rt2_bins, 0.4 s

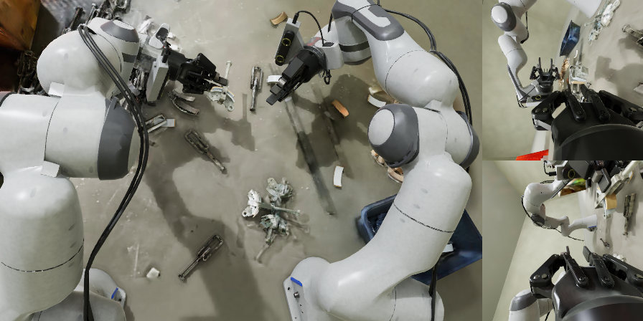R 477 -151 208, -69 70 17, -25 -1 -97, 38. L 536 -31 121, -30 -94 -17, -26 25 -93, 31. Camera 120 109 1047, 22 -20 -96, -4 -98 19

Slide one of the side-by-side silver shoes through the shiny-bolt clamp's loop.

0 128 128 128 128 128 128 145 136 117 111 145 108 96 255
